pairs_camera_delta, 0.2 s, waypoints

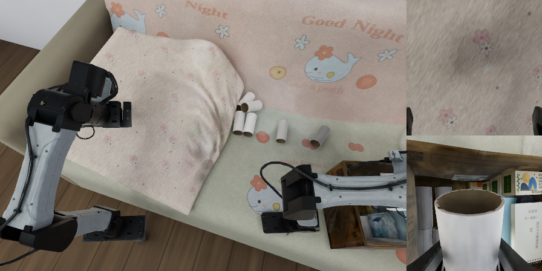R 510 142 629, 35 7 93, 93 -12 -34, 40. L -264 -56 676, -4 -3 100, 100 -2 4, 98. Camera 892, 1 -46 -89

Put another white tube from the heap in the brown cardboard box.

R: position x=+9 y=+42 z=+34 rotation rx=-7.2 ry=-8.1 rz=+5.1 grip=-2 | L: position x=+0 y=+0 z=+0
